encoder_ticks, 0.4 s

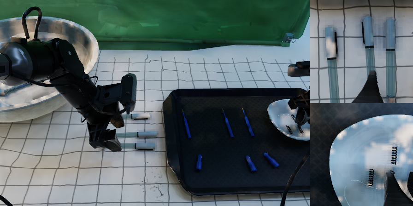R joints -6 113 -80 3 56 -15, 402 -335 42, 8 0 -100, 13 -99 1, 21. L joints -16 109 -72 -29 55 91, 340 113 50, -2 -40 -91, -100 0 2, 54. Camera 9 48 518, 67 -3 -74, -1 -100 3
1980,3338,1133,2081,2685,1876,21,1870,3289,1231,1713,2672,3085,54

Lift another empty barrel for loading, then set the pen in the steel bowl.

1979,3340,1134,2086,2685,1876,20,1869,3295,1222,1716,2679,3086,56
